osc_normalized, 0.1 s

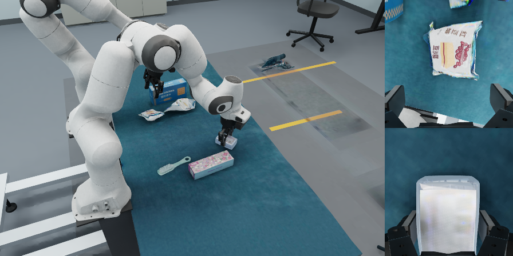R 551 -134 27, 0 0 -100, -81 -58 0, 58. L 281 175 161, -26 2 -97, 24 -97 -8, 85. Camera 49 -974 934, 28 70 -66, 93 -36 1

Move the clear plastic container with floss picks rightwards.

[-0.003, -0.001, 0.018, 0.000, 0.000, 0.000, -0.88, 0.000, 0.000, 0.000, 0.000, 0.000, 0.000, -0.99]
